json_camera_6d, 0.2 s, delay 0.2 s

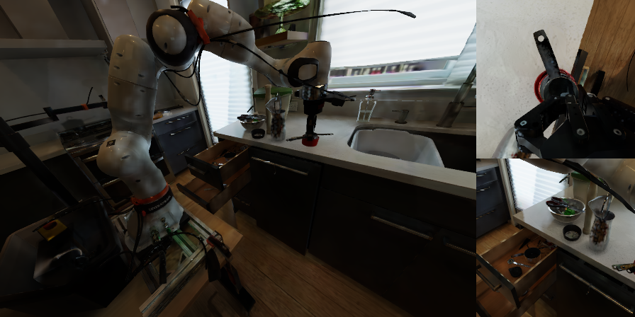R 324 -95 680, 15 86 49, -45 50 -73, 8. Camera 384, -13 -85 -50
{"arm": {"position": [0.324, -0.095, 0.680], "rotation": [0.878, 0.112, -0.466, -0.454, 0.505, -0.734], "gripper": 0.008}}

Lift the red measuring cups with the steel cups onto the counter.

{"arm": {"position": [0.375, -0.114, 0.705], "rotation": [0.874, 0.138, -0.466, -0.468, 0.502, -0.728], "gripper": 0.000}}
